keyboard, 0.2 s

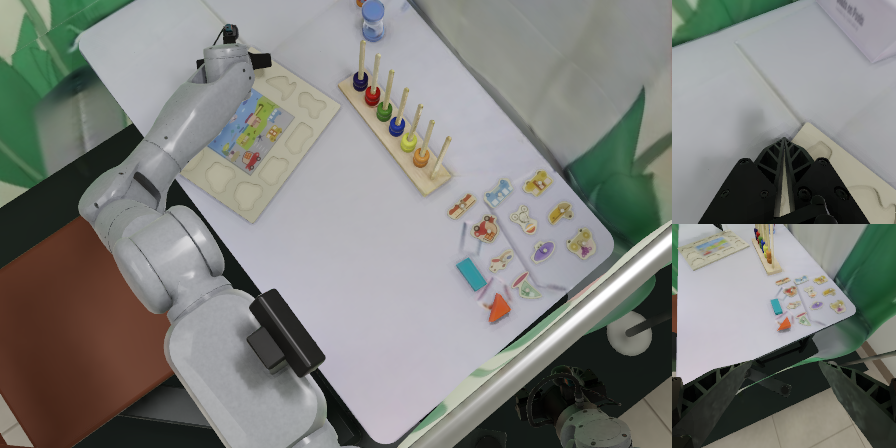R 343 1599 161, -14 82 55, 97 0 25, 78. L -198 1768 803, -5 87 50, 99 0 10, 0. Camera 1780, 0 97 26, 100 0 0

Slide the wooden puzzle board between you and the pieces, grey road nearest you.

-
